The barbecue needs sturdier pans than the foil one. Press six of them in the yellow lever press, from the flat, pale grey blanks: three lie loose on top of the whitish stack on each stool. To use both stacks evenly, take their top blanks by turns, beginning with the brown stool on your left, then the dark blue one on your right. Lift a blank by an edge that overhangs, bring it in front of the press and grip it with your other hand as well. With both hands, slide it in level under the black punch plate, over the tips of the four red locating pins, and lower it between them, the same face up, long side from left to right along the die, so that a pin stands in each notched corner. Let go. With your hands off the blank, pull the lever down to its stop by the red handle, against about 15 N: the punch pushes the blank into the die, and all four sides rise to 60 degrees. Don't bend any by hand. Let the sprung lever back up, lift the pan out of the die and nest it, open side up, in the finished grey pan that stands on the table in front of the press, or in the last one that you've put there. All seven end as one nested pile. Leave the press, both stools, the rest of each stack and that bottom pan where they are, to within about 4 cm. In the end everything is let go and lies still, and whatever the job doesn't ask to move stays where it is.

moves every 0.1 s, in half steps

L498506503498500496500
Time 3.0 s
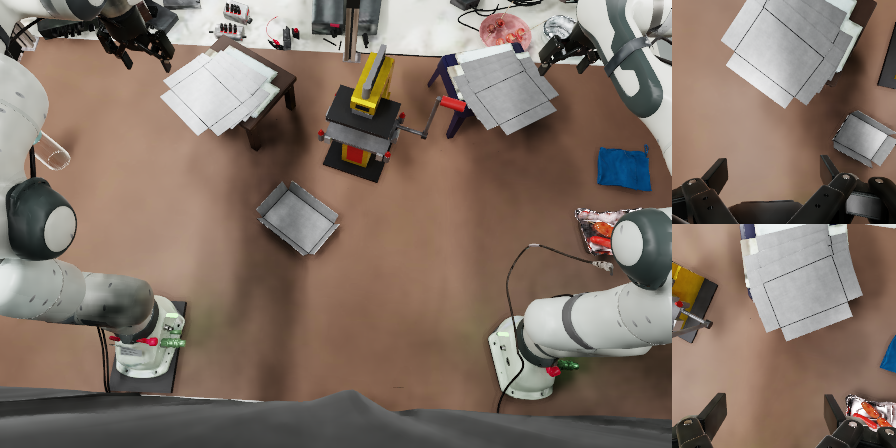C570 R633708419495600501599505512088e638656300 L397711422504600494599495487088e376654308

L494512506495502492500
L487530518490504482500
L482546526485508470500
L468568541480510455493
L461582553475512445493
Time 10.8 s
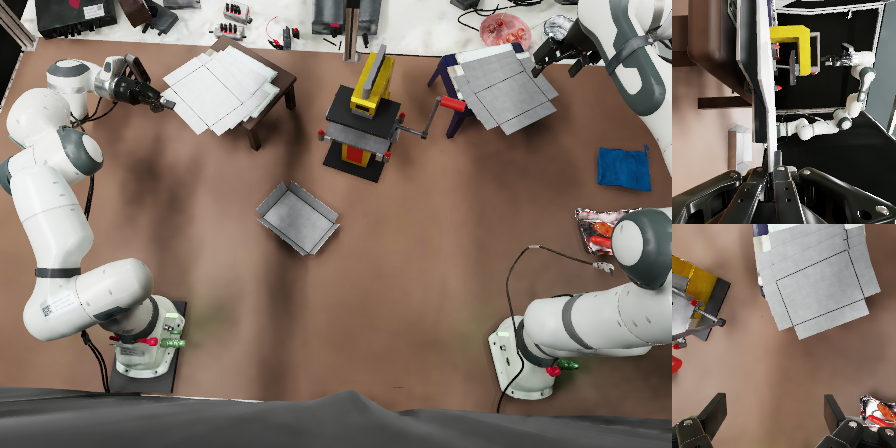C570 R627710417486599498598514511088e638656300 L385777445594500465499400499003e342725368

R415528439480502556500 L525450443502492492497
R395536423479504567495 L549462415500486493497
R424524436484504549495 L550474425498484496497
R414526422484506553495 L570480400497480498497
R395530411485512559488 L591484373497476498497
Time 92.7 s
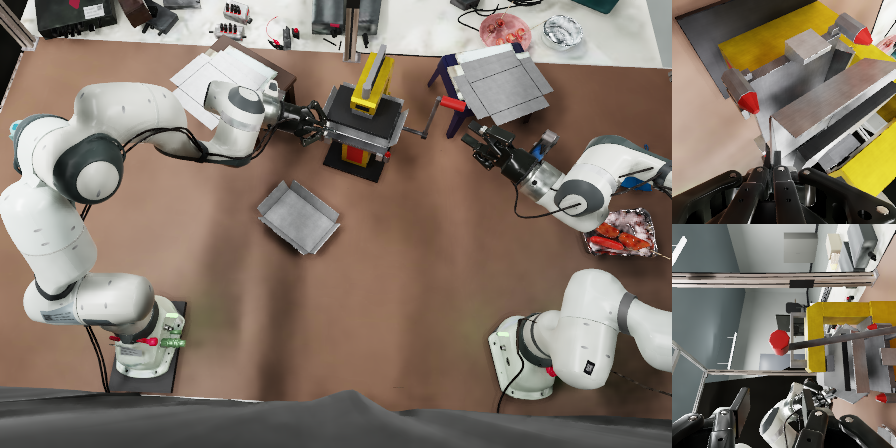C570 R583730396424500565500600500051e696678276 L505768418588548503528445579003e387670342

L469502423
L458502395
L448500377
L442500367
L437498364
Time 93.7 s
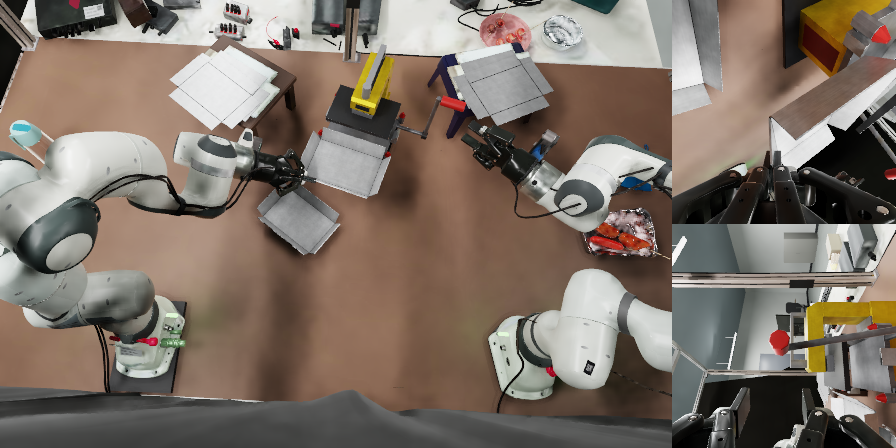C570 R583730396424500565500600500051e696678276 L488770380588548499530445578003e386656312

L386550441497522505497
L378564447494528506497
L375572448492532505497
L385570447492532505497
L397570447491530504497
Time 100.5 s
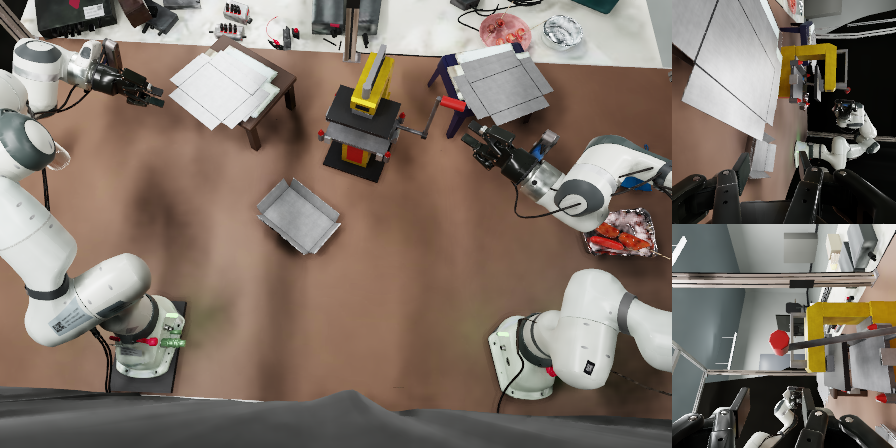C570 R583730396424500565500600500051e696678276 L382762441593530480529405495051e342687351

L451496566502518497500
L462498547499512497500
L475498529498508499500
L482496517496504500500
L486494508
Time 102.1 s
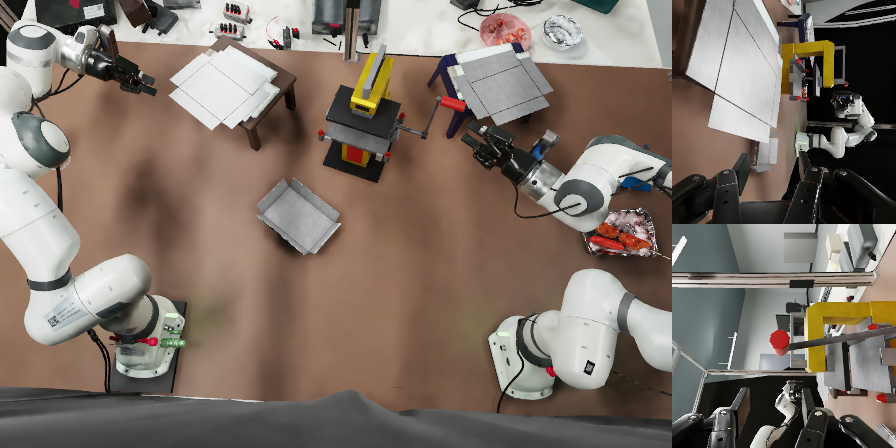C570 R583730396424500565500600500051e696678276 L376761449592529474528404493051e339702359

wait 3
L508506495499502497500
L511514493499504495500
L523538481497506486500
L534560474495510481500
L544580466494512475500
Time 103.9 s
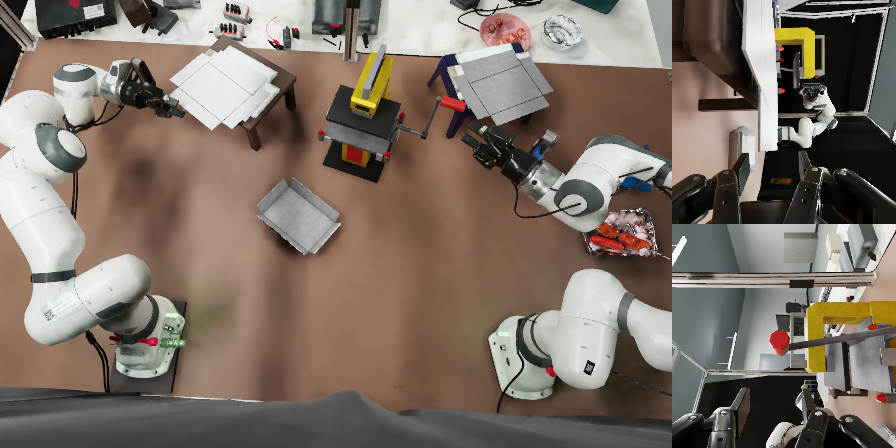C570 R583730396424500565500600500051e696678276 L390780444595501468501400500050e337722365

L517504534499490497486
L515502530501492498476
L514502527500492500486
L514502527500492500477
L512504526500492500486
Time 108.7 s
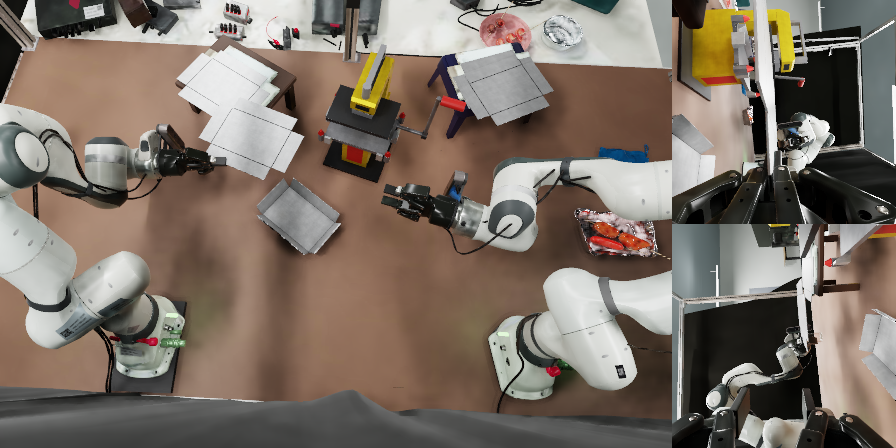C570 R532747359405506531504600491051e683677313 L433768390600491501491400497003e354668336

R449536448501488444500 L688524335496476511497
R464532467500492458500 L686512388502478515497
R477526477500496469500e425444466 L692508415505482515497
R490520489498498480500e447460468 L691504431506484513497
R499516495497500486500 L690504440508486510497
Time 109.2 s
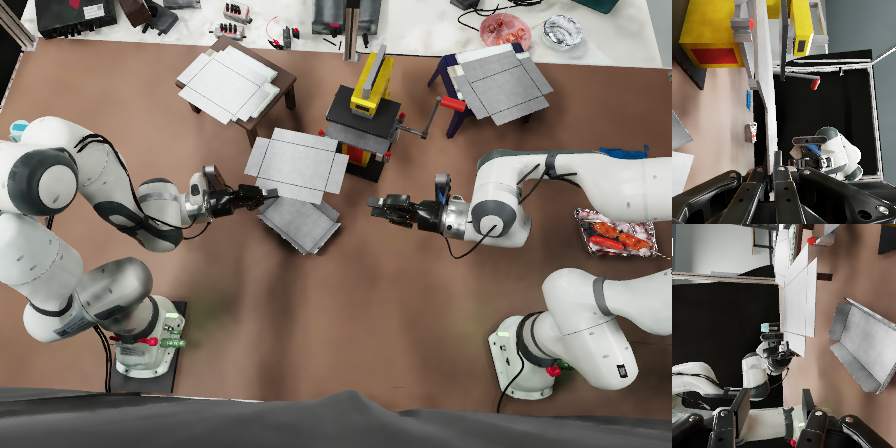C570 R525750353407525526524597494051e670666309 L469771371598496520496400500003e372661329

R507512500496502491500 L682502451508488507497
R511508502497502493500 L674502460507488504497e556524539
R513506501496502495500 L655502472503490502497e541534555
R513504501e496488476 L641502482503492499497
R510500499e492488474 L612502488
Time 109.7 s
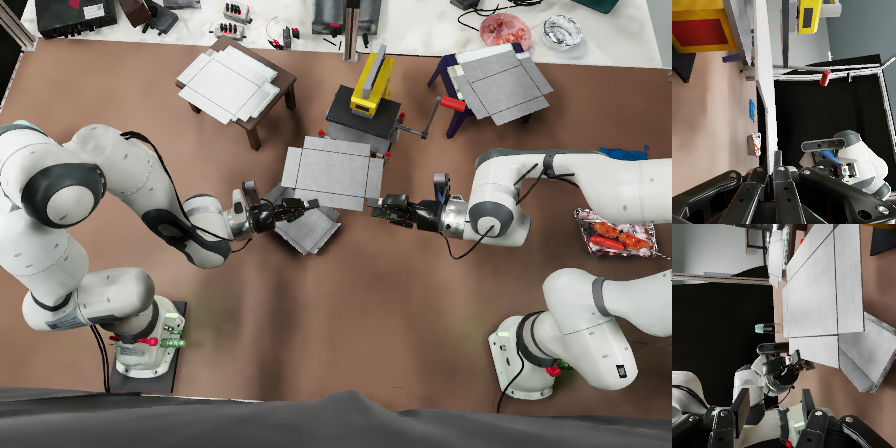C570 R525751354408528526527596492051e667664307 L494771365596498529499400497003e383662331

R507502497 L586502493501498498497
R504506493 L560502497
R502508492 L544500494
R501504494 L536498491
L532494489
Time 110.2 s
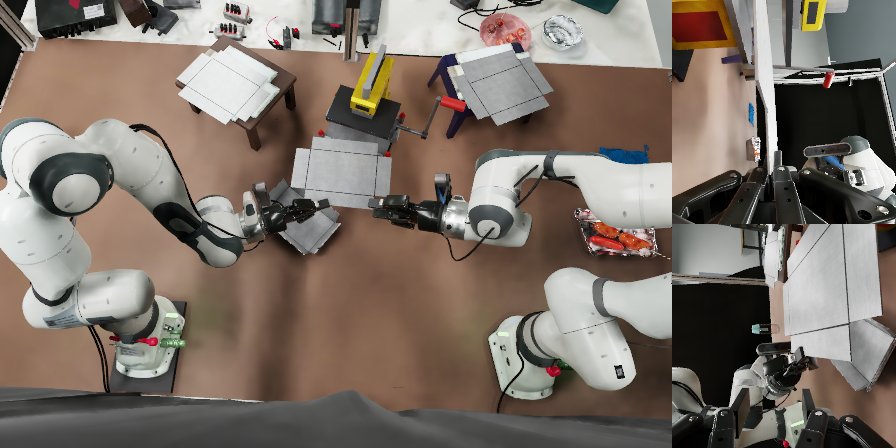C570 R526752353408530526529595491051e666663304 L500772366595498531498400497003e384666337

R500496500 L532494489
R500494500 L532492489
R498494499 L528492489
R498494499 L520494491
R498494499 L510498495
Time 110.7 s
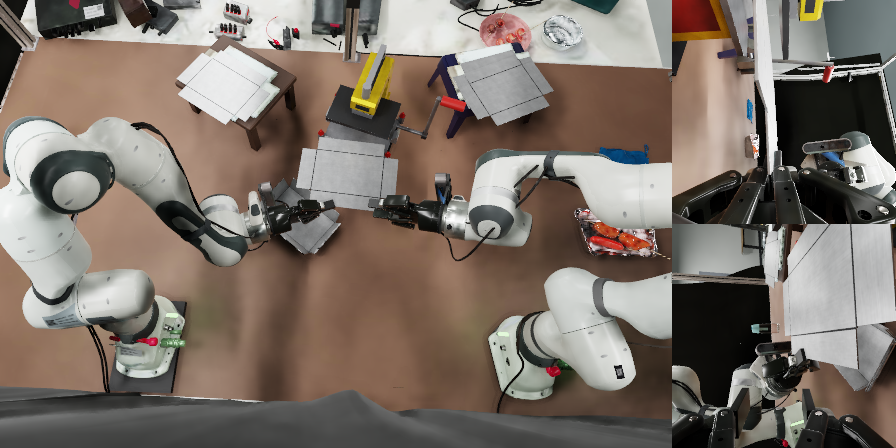C570 R526752353408530526529595492051e666663304 L503771364596497529498400496003e384667338

R498494499
R498494499
R498496499
hold
hold
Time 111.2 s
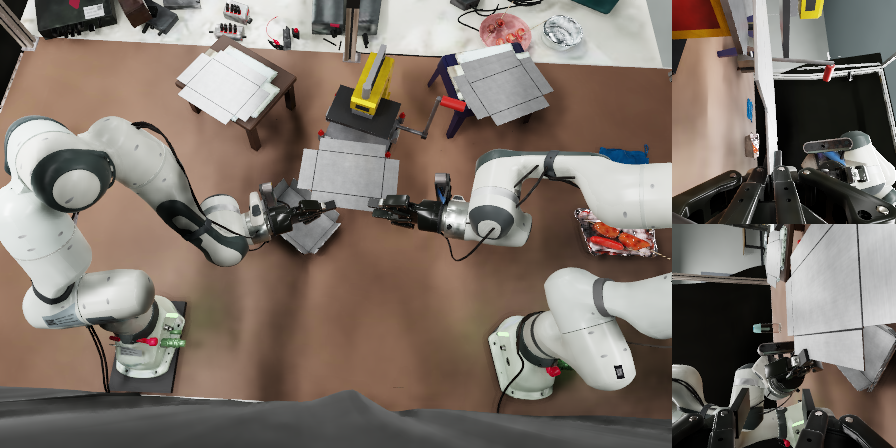C570 R526752353408529526528596492051e666663305 L504771364596497529498400496003e384667339

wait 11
R502506501499496502500
R503510499498494503500
R506522494495484509500
R504532486492474514500
R498542480490472520500
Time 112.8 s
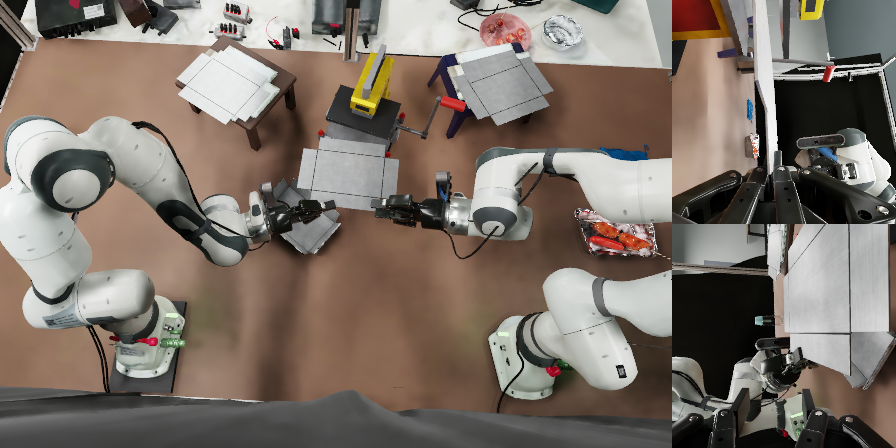C570 R528755354405526519525597494051e668666309 L504771364596497529498400496003e384667339

R494546480488476523500
R485550482492488525500
R479552485496498526500
R470554491505512522500
R463558499514524520500
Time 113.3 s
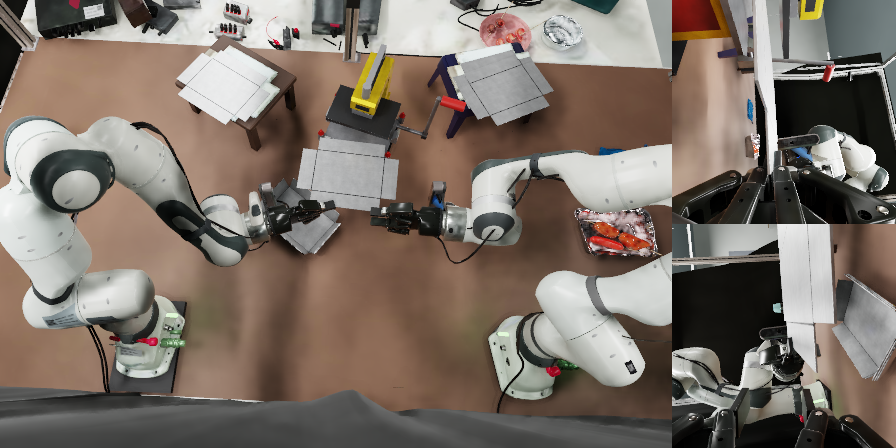C570 R526764351401508515507599491051e667673322 L504771364596497529498400496003e384667339

R463554508518532513500
R465552512518534509500
R474540512515526502500
R481530512512520500500
R488520512508514498500
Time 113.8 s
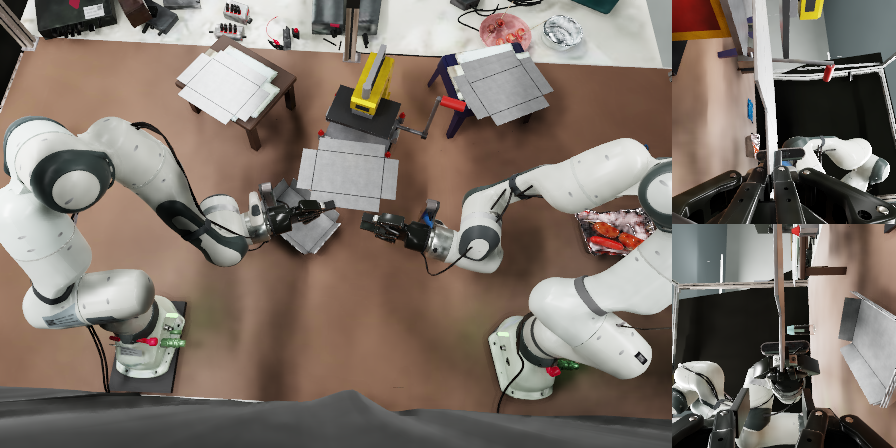C570 R521770352405499530498600498051e658677332 L503771364596497529498400496003e384667339

R494514513507510497500
R497512510505506496500
R496510507503506495500
R494510506503504495500
R494510506503504495500
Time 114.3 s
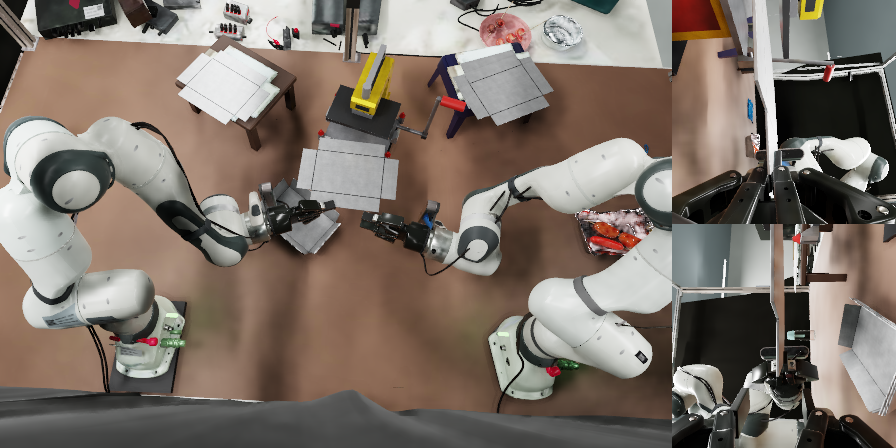C570 R521771353405499533498600500051e657678334 L503771364596497529498400496003e384667339

R493508503
R493506503
R496502502
R498500503
hold
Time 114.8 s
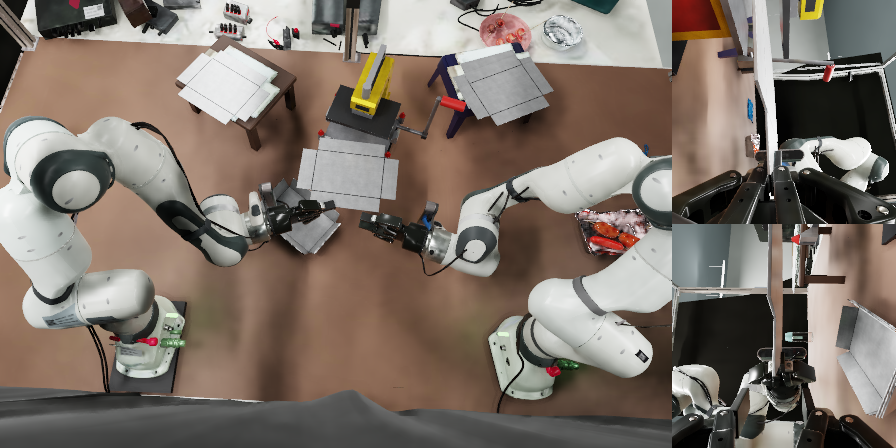C570 R520771353406500534500600501051e656678334 L503771364596497529498400496003e384667339

hold
hold
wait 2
R499502506498502499500
R496502514
R492500525500504500500
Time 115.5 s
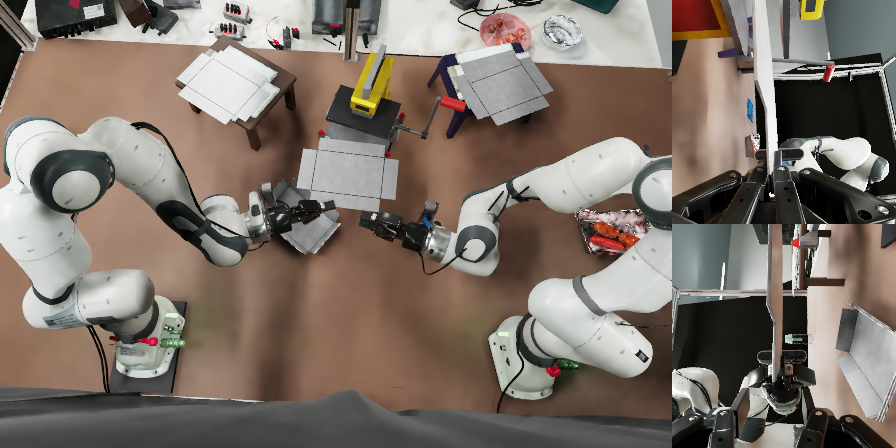C570 R520771354406500535500600500051e656678334 L503771364596497529498400496003e384667339

R488500532500506500500
R486502536500506500500
R484502537500506500500
R486502531 Le488506512
R488502528498504499500 Le486508512
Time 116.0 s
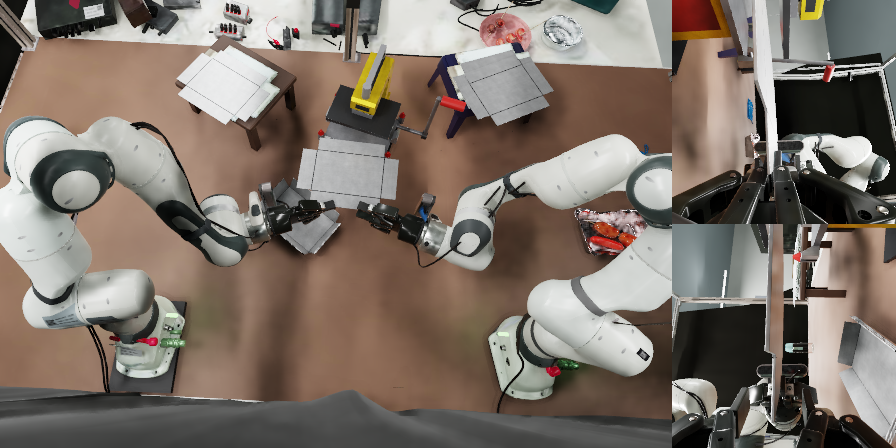C570 R519771360408499538500600501051e654679335 L503771364596497529498400496003e384667339

R491502515497504501486
R493504508498502499486
R495506501498500499477 L502506497
R496506500498500499486 L502506497
R497506501498500499477 L502506497
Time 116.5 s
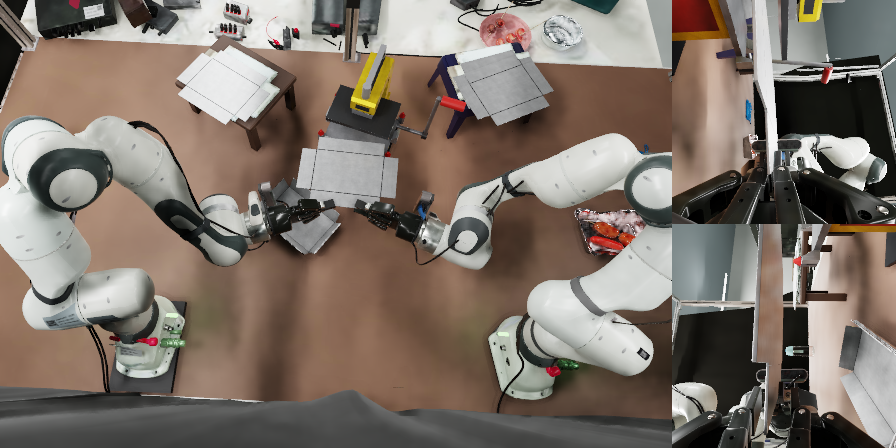C570 R518771362408499540500600501026e654679336 L503770365595497530497400497003e383667339

R496506500498500499485 L501506498e483512520
R495504501498500499484e511516513 L501506498e484512518
R495504501498500499492e512516512
R497504501498500499488
R497502501498500499494 L503500502
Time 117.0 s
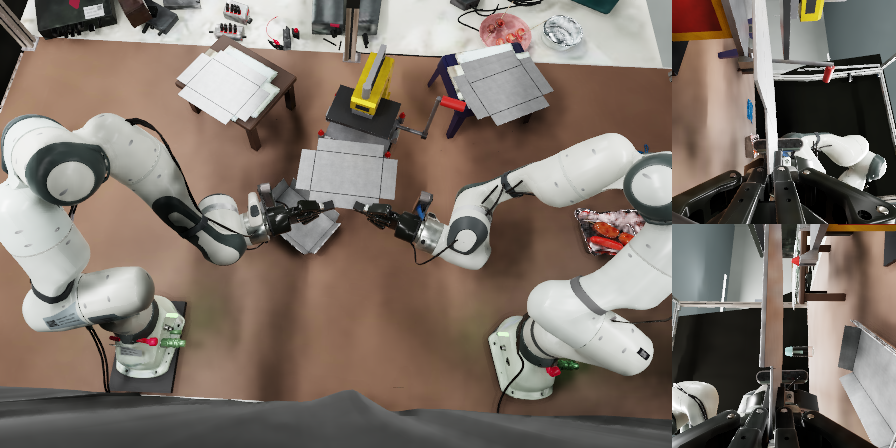C570 R517771363408500540500600500004e654681337 L503771364596497529498400497003e381669342

R500500500500498500495 L506498501
L506498501
R500498512500500500500 L506496513
R502498520 L507496523500504500497
R503496549500506500497 L510496553500508500497e490512517
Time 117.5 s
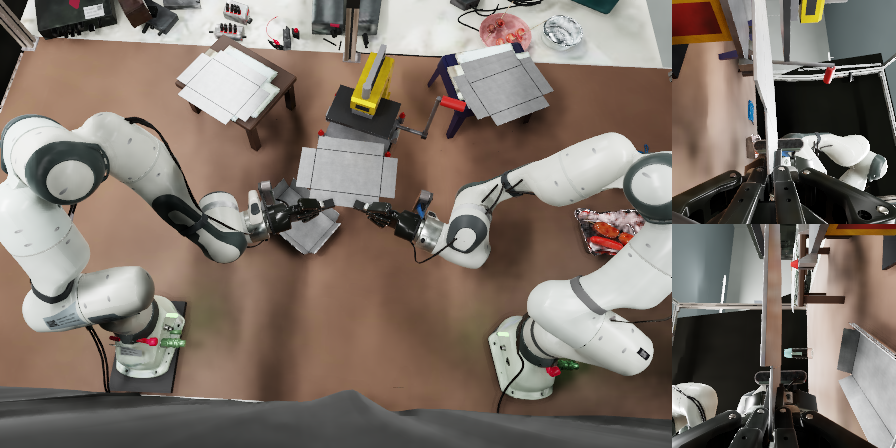C570 R517772365409500541500600500003e655681338 L503771366596498529499400495003e380669343

R507496574500510500497 L515496579498512499497e486520527
R509496601499514502497 L518496609497516498497
R511498617497516501497 L520498626495518497497
R512500624497518501497 L520502633494520499497
R511504626495518501497 L520506633492520498497
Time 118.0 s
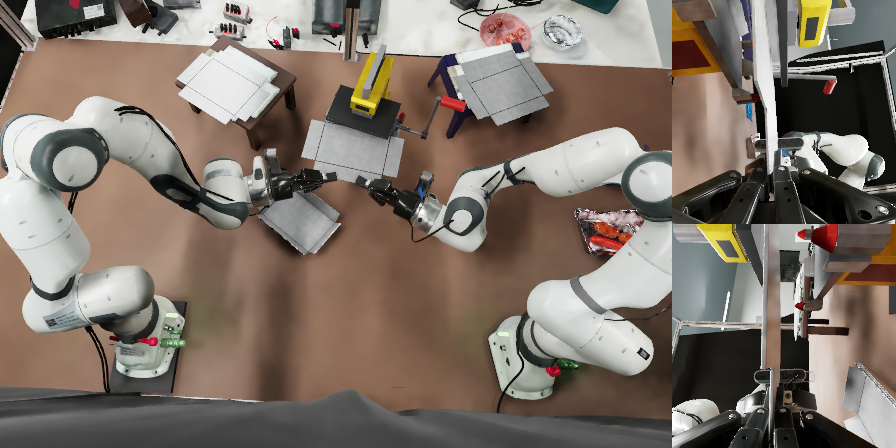C570 R519770384413499549500600503003e655683339 L505770387598498518499400493003e377674348

R511508617495518501497 L521510625492518498497
R512512608495516501497e480510514 L521514616491516499497e518552548
R514514597495514501497e480510514 L522516602491514499497e524548542
R513514592495514501497 L522514595491512499497
R511510572495510501497 L518512574491510499497
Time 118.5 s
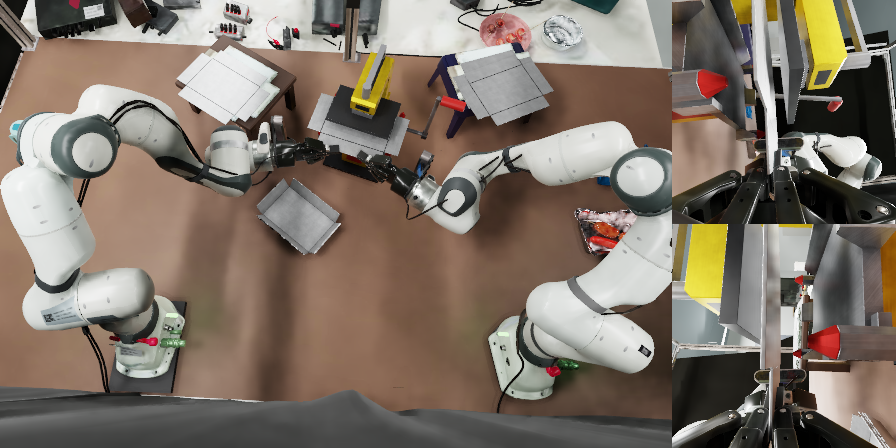C570 R521771403418499558500600503003e653686342 L507771407600497508498400493003e377682357

R507508554495508501497 L515510556491508499497
R505506531495504501497 L514508532491504499497
R504504516495502501497 L511506516491502499497
R501502505 L509504505490502501497
L509502501490502501497
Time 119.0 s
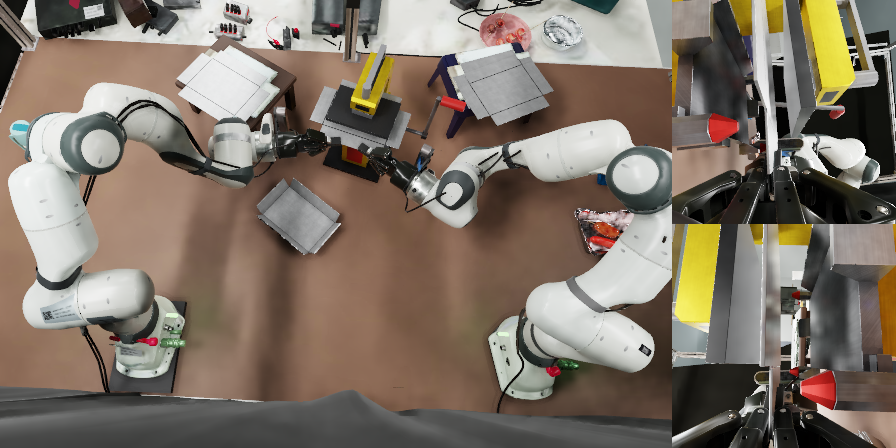C570 R522772408420499560501600502003e653688344 L508772413600497507497400493003e378686360

L507500500490502501497
L507500500493502500497
L505498499493502500497
R497496498 L505496496
R495494497 L503494495
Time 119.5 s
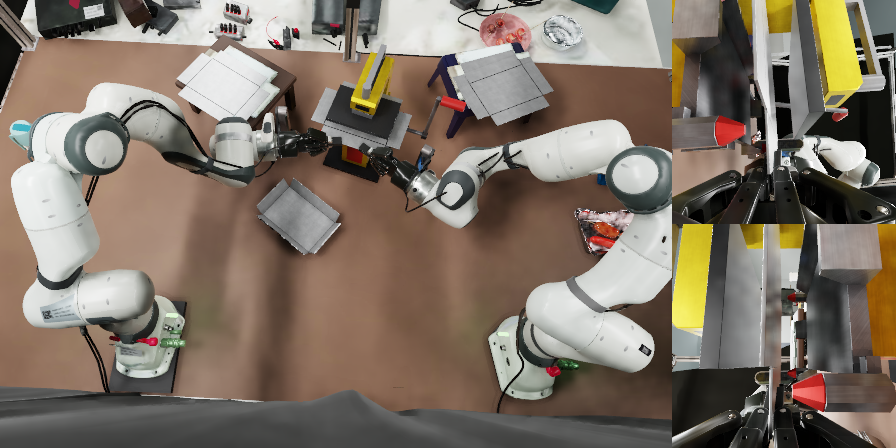C570 R522773409421500561500600499003e653688344 L509773414600498506498400497003e379687360

R495494497 L501494494
R494492494 L501492494
R494492494 L501492494
R494494494 L501494494
R494494494 L502494492
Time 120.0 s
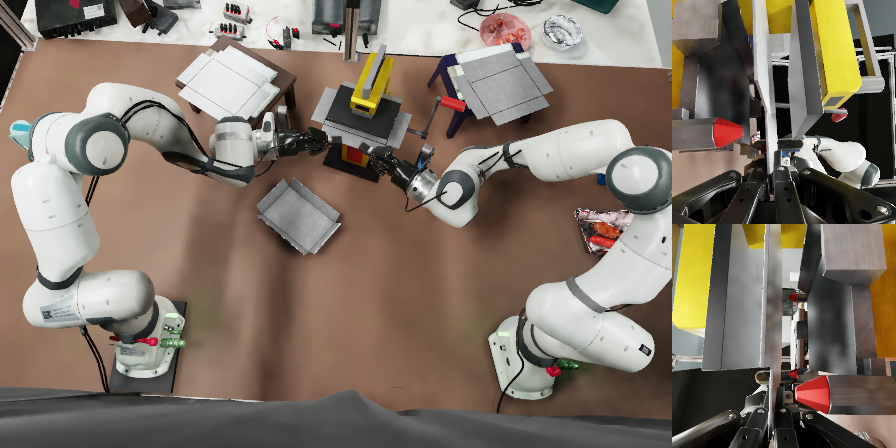C570 R522772409420500561500600500003e653688343 L509772414600498506498400498003e379686359

R494496494 L502496492
R495498492 L502498492
R495498492 L502498492
R495498492 L502498492
R495500492 L503500490
R498502492 L503502490
R498504492 L504504489
R499506490 L506504487501498498497
R500510488500496500497 L506510487
R500514488 L507514485
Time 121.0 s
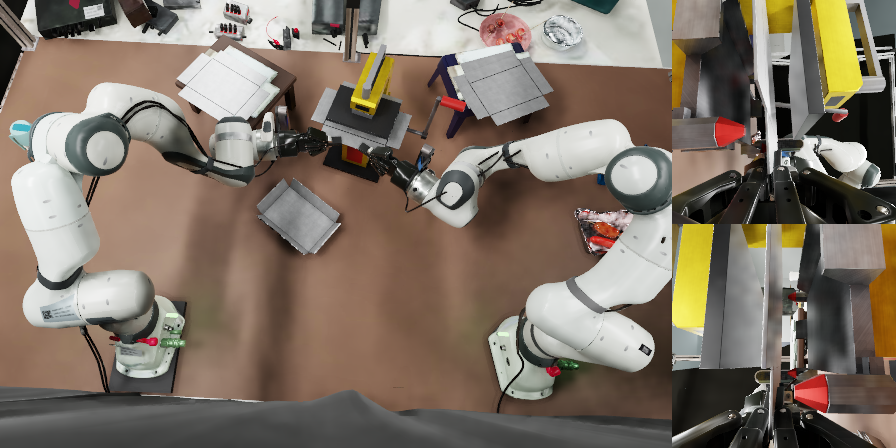C570 R522773409420500560500600500003e652687343 L509773414600498506498400498003e380686359

R502520489e511522513 L507520485
R501524491e511526516 L507524488
R502528492 L507528488
R501532494 L508532491
R502532497 L507532492
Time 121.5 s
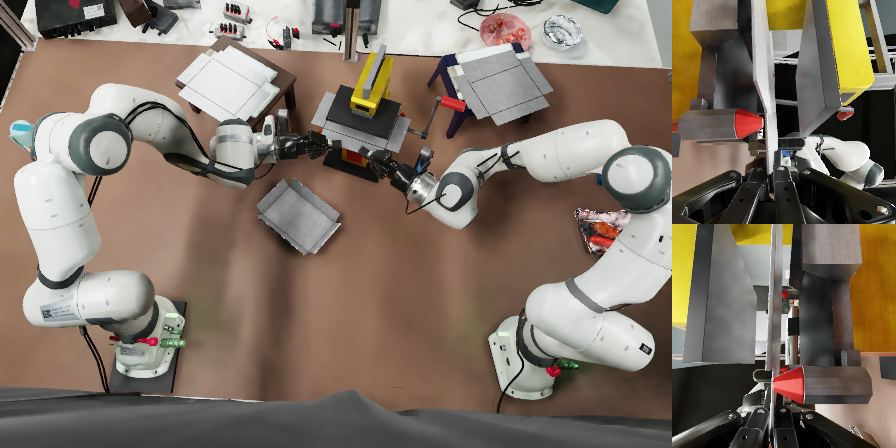C570 R522776407420502560501600499003e651688344 L509776412600499506499400499003e380687360

R501530498 L508530495505496496497
R502522501 L507522500505496496497
R501516503 L507516500505496496497
R501512503504500505532 L505514499504496498532
R499512502504500505532 L505512499504496498532
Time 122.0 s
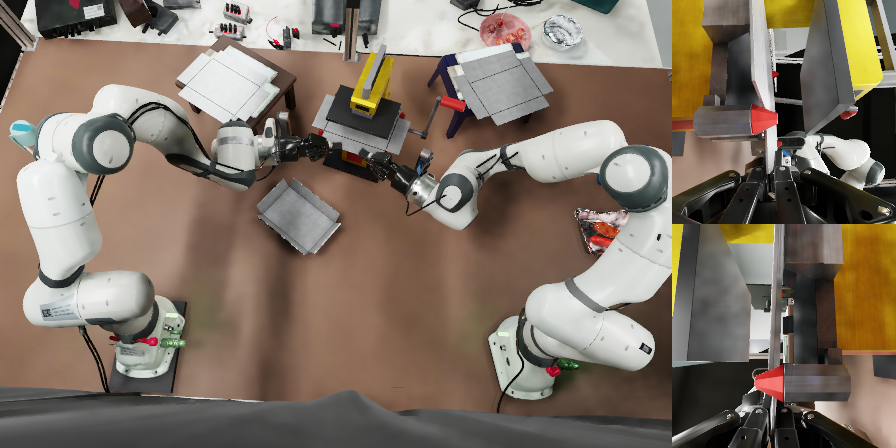C570 R522778407419502559502600499009e651690345 L509778412600499505499400499009e381689361

R499512502504500505530 L504512500504496498531
R504510505504500505521e524538519 L500514504504496498521
R509510508502502504512 L496516507503494499513
R512506507 L496516507
R513502506 L494512506
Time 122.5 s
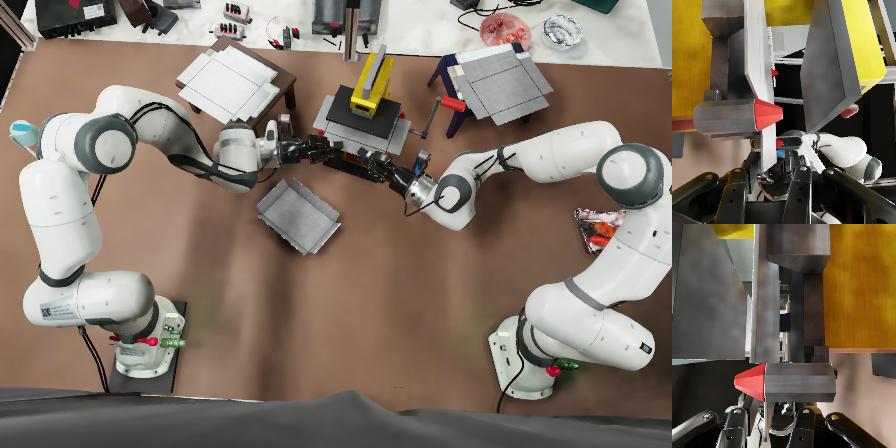C570 R521780407419501558500600499035e652693347 L510779411600498507498400497036e381690362

R510496503 L494506506
R504492500 L494500506
R499490497 L495498504
R497490493
R497494493
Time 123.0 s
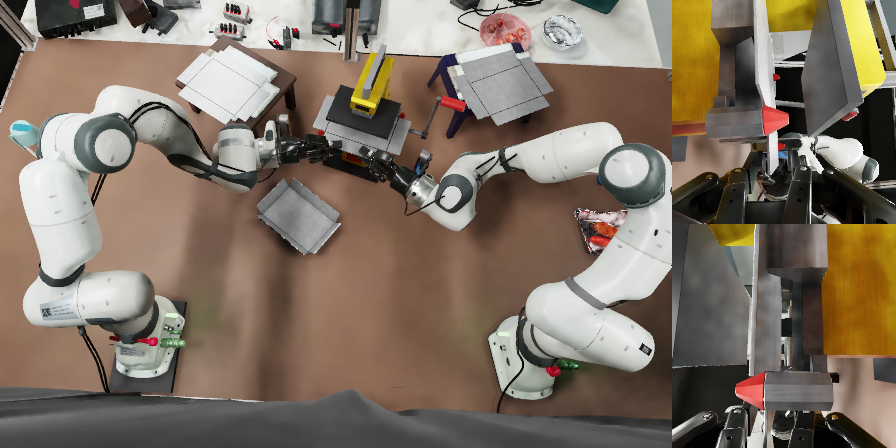C570 R522780408420499559499600500035e654695348 L509779412600497508497400497036e380691362

R500498493 L500500496
R503500495 L500502496
R503502495 L499502497
R505502496 L499504497
R504502498
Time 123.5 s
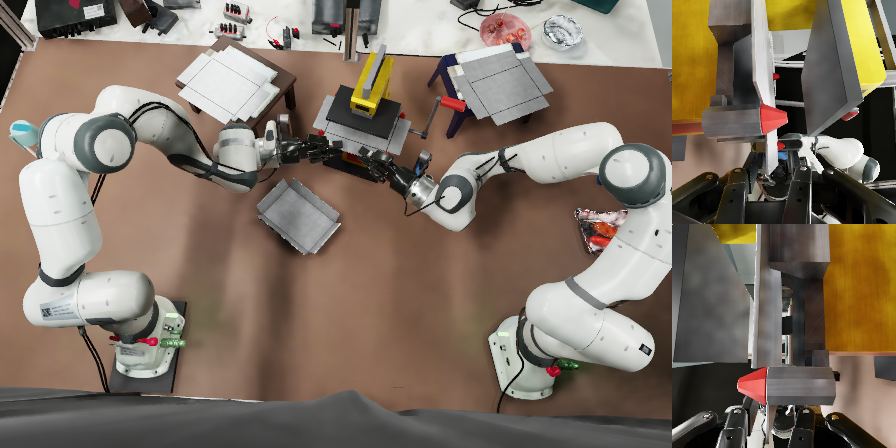C570 R522780407419499559499600500035e654695348 L510779412600497508498400497036e380691362

hold
hold
hold
hold
hold
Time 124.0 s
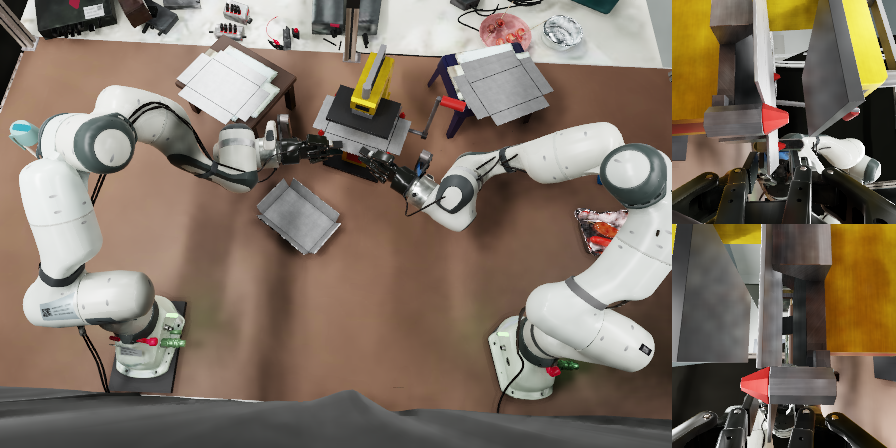C570 R522779407419499559500600500035e654694347 L510779412600498508498400497036e380691362

hold
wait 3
R498502492 L492498490
R497500482499496502500 L485498482
R497498458499492502507 L469496463
R495496439499488502507 L456492450
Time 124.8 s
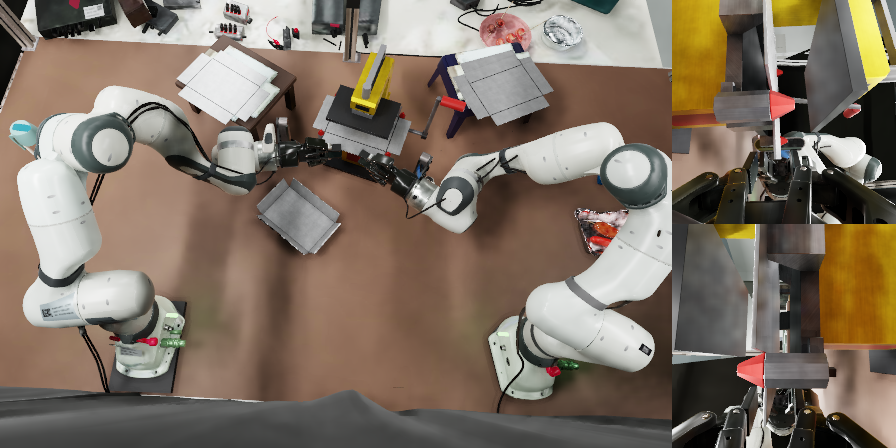C570 R522780404418501558501600499039e655693347 L508781409600499507499400498036e379690362

R504484432502486501509 L453484451497502501500
R512474433501486503500 L453476458492502502500
R536452447502490504508 L461464479480504509500
R555434456502492504506 L468454495467506515500
R583408459502496504512e539392393 L469444509454504526500
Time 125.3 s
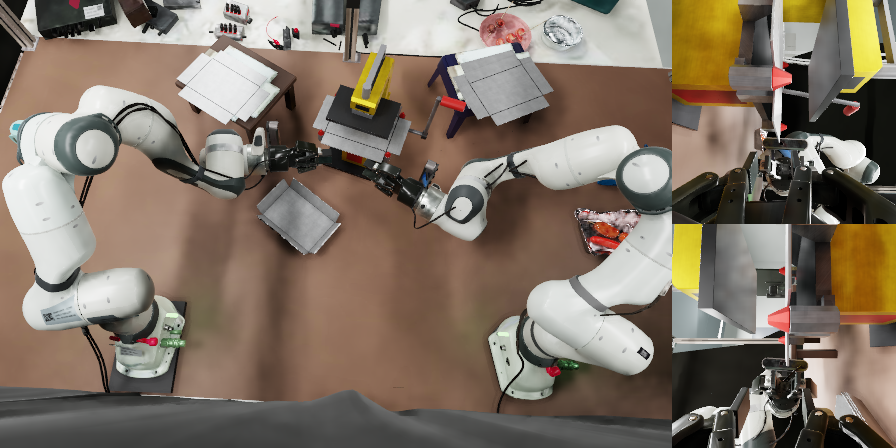C570 R526775394415500553500600499052e659687340 L501779405600504507503400509036e376683357

R604392460502498501508e537366354 L467440513444502534500
R627386471503500499508 L462436512439492540491
R641388482502502497500 L457434509436482543491
R649400501500506496500 L457438502437478542493
R651404516500508496500e571448323 L457442498439476540500
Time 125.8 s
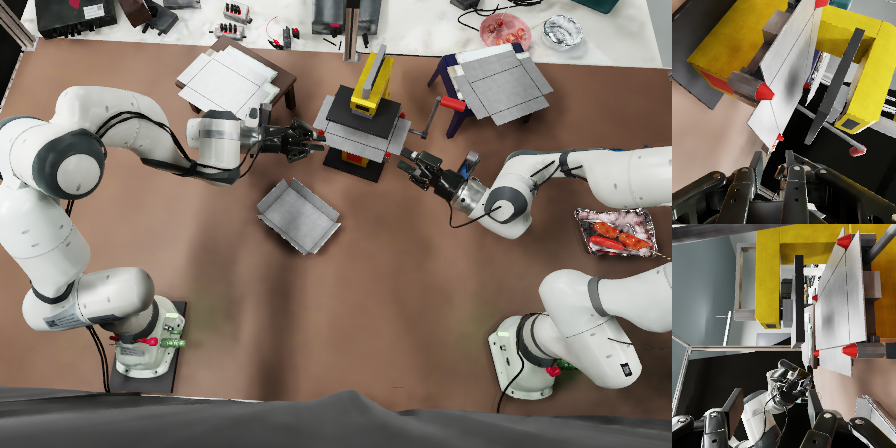C570 R546757392417500556499600499062e669670316 L497770410596526509520412544026e379669343

R650398530503510499500 L462450493447480534500
R647384539505512503500 L465458495454482526500
R636372542507512509500 L474470493465488519500
R625360540509512512500 L481480493476492513500
R608364542512508514500 L490488494485496510500
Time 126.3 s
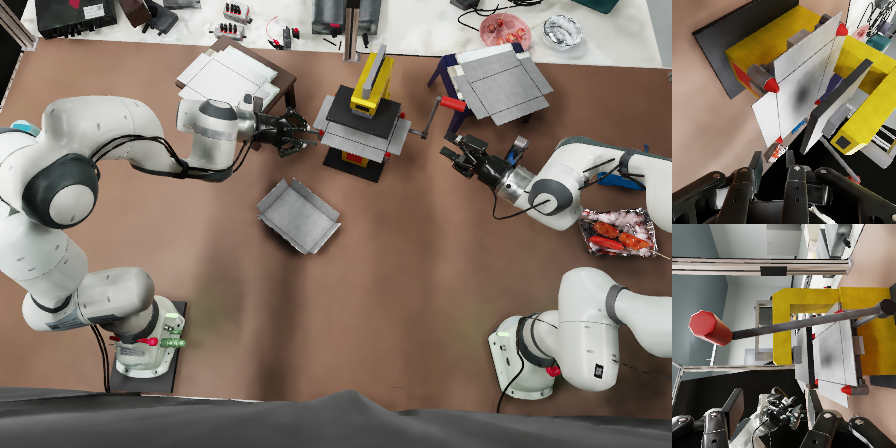C570 R575745398423508563506600494062e683668290 L491763410590543510525432569026e382661329

R593374547513506513500 L493492496491498507500
R568392562513504513494 L498494496495500504500
R547408573513502510494 L499494495
R529426569511500509494 L500494496
R517442561509500508500 L499492497
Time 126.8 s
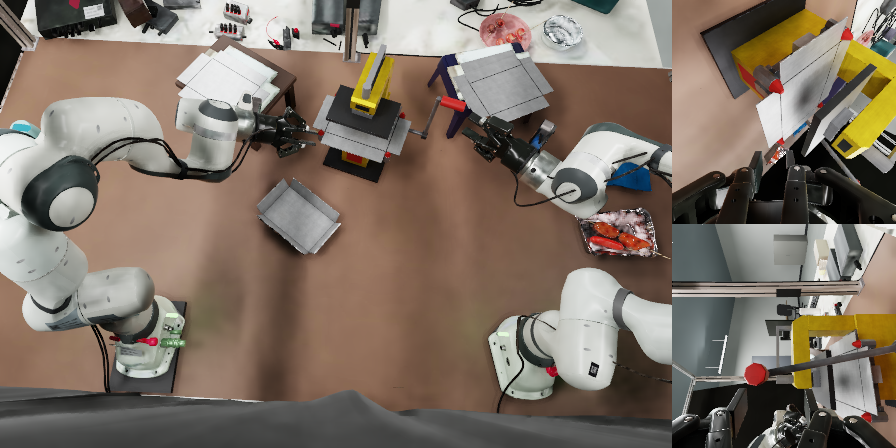C570 R586736406425504566502600496055e691674284 L490763410589545509526434571026e382661328

R507450546510498506500 L501492498
R503456537510498506500 L501492498
R503458530509498505500 L501494498
R505458526509500505500
R505456526509500505500
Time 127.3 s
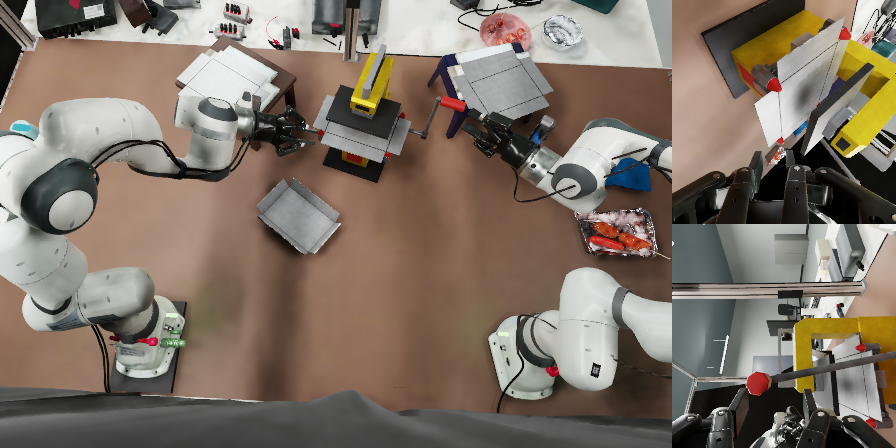C570 R586735408425504566502600496054e691674286 L490762410588546509527435571026e382660327

R505456526509500505500 L502502497
R505462522509498505500 L504502498
R502472513507498504500 L504502498
R501482505
R501490498
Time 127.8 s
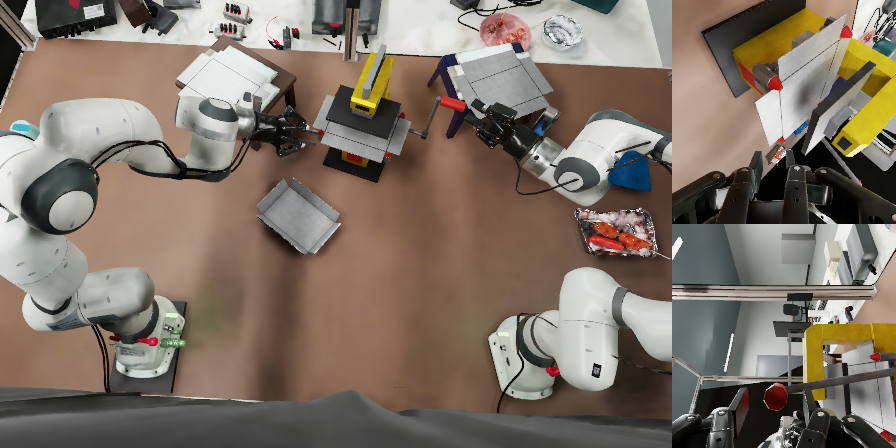C570 R587730412424501565501600500054e692674287 L491762409588546509527435571026e382660327

R500496496
R500498496
R500500496
R499502495
R499504495
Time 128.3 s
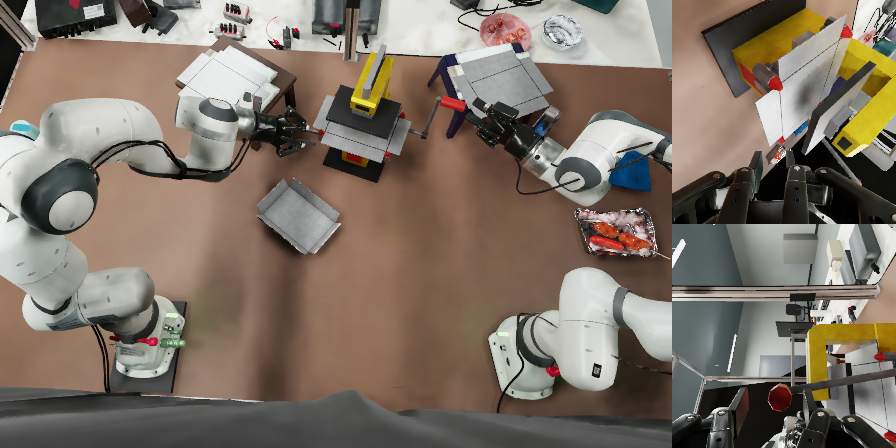C570 R587730412424500565499600500054e693675286 L490762409588546509527435571026e382660327

R498504496
hold
hold
hold
hold
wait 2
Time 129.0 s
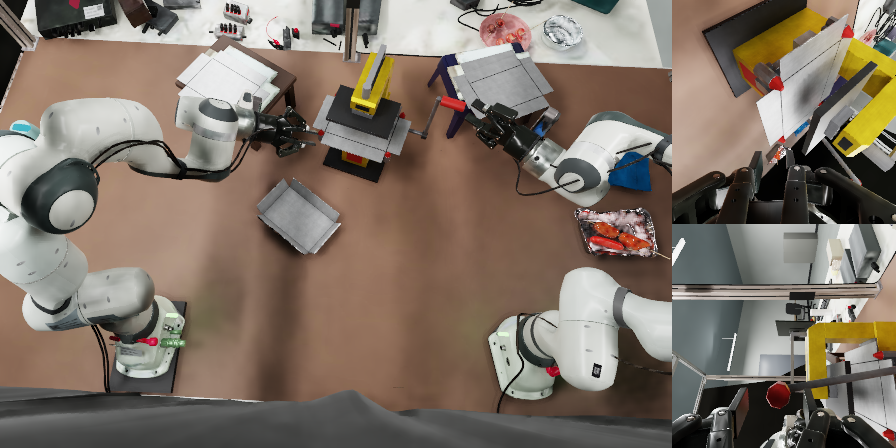C570 R587730411424500565500600500054e693675287 L490762409589546509527435571026e382660327

hold
hold
R493500503
R487500506
R466502514
R449504523
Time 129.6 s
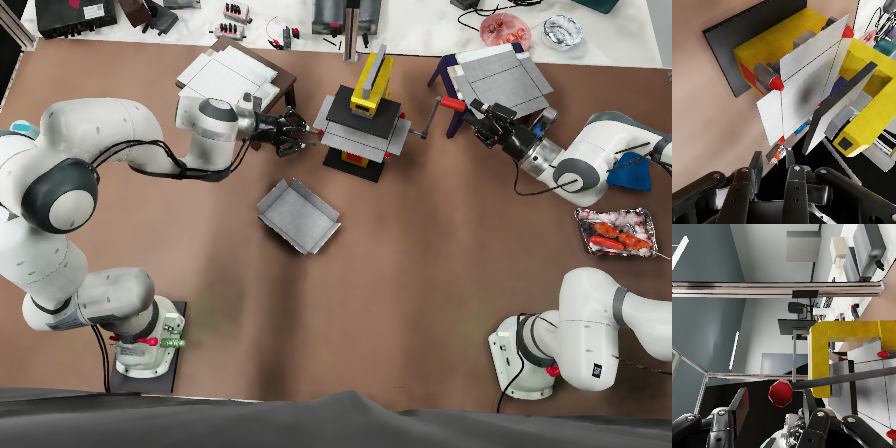C570 R585729411423498564499600502054e692675288 L490762409589546509527435571026e382660327

R438506533497502498495
R434506540497504498495
R446504540496504495500
R459504536496504495500
R479504532496506495491
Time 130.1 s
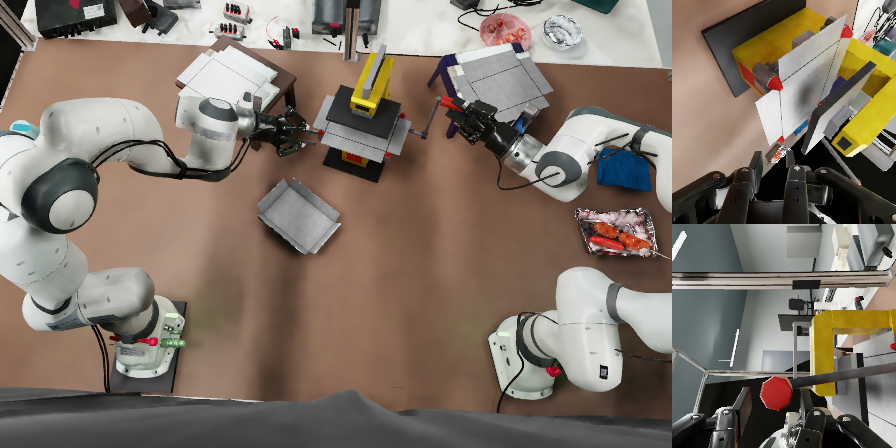C570 R575730414423498563499600501048e686671295 L491762409589546509527435571026e382660327

R492504525498506496491
R499504521497506498460
R501502517497506498460
R500502516496506500463
R500500516497506501473
